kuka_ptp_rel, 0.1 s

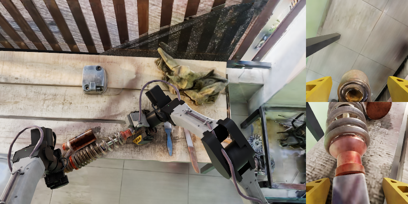R joints 39 139 97 -24 -54 -61, 314 116 13, -33 79 -53, 93 38 -1, 66. L joints 15 76 36 -51 -8 -98, 167 380 18, -6 14 -99, 92 40 0, 68. Camera 69 18 904, 38 2 -92, 0 -100 -2

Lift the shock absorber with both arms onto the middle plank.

R: GRIP(65.6)
L: GRIP(67.1)
